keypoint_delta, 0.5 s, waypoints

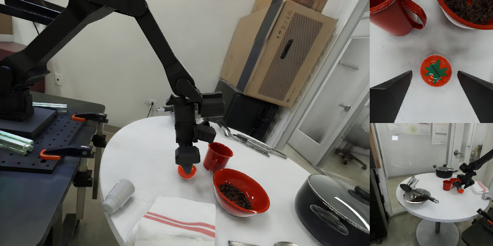R 100 309 461, 34 94 1, 4 0 -100, 75. Camera 359, 11 37 92, 96 -29 0

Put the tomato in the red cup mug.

R502507501499500495498500504
